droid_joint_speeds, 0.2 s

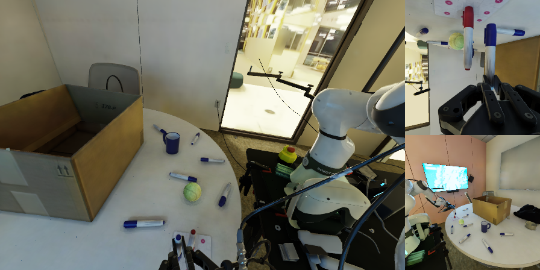R joints 78 64 -26 -76 -35 86 134, 466 355 145, 40 -89 -23, 91 42 -2, 17. Camera 445 532 553, 4 -85 -53, -98 -13 14

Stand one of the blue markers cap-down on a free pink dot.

[0.00, -0.01, 0.00, -0.01, 0.00, 0.01, 0.00, 1.00]
